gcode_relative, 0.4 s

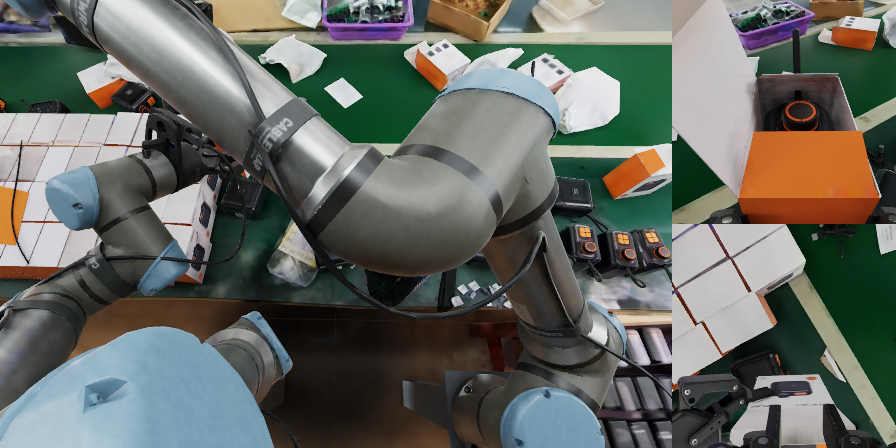R 551 269 327, -1 2 -100, 85 -52 -2, 30. L 486 234 196, 71 -41 -56, -51 -86 -2, 62. Camera 76 8 752, 40 2 -92, 2 -100 -2

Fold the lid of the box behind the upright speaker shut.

T1 G91 G1 X-5.9 Y-4.5 Z-18.6 A-0.1 B0.2 C0.0 S29.9
T2 G91 G1 X0.0 Y0.0 Z0.0 A0.0 B0.0 C0.0 S22.5
